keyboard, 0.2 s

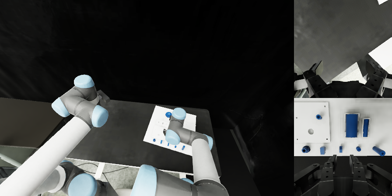R 194 857 448, 0 100 0, 95 0 -30, 27. L -273 657 472, 0 100 3, 71 2 -70, 85. Camera 964, 2 71 70, 100 -3 0

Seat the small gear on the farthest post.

R> a53 f10 w16
